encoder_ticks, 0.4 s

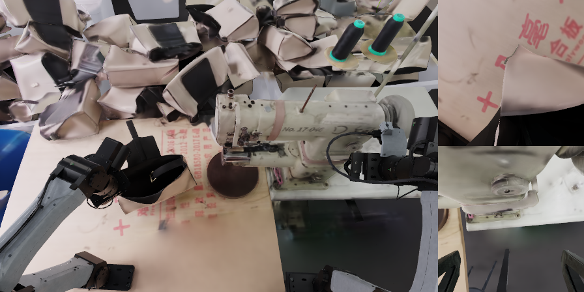R joints -12 77 97 -83 -5 -11, 276 -384 297, 45 0 -89, 0 -100 0, 98. L joints -19 73 64 -74 -14 -61, 226 303 156, 21 18 -96, 67 -74 0, 15. Camera -1 -2 867, 48 0 -87, 5 -100 3
1906,2928,3153,1099,1987,1923,98,1827,2878,2781,1210,1890,1360,15

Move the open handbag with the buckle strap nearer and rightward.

1906,2928,3153,1099,1987,1923,98,1733,2803,2715,1216,1918,1524,9
